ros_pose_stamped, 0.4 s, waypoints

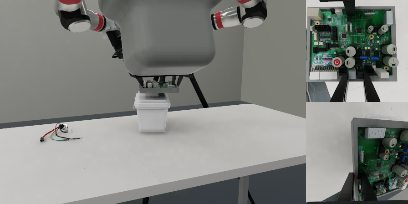R 345 -246 192, 9 24 -97, 33 91 25, 13. L 385 -100 200, -18 -48 -86, -94 34 1, 28. Camera -839 360 382, 90 -38 -20, -39 -92 0
right_pose: {position: {x: 0.3450, y: -0.2461, z: 0.1923}, orientation: {x: 0.172, y: 0.977, z: 0.126, w: 0.024}}
right_gripper: {position: 0.0128}
left_pose: {position: {x: 0.3848, y: -0.1003, z: 0.2002}, orientation: {x: 0.554, y: -0.788, z: 0.152, w: 0.221}}
left_gripper: {position: 0.0277}

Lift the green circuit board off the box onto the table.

right_pose: {position: {x: 0.2277, y: -0.2798, z: 0.1911}, orientation: {x: 0.044, y: 0.991, z: 0.128, w: 0.005}}
right_gripper: {position: 0.0000}
left_pose: {position: {x: 0.2290, y: -0.1280, z: 0.1998}, orientation: {x: 0.651, y: -0.710, z: 0.181, w: 0.199}}
left_gripper: {position: 0.0000}
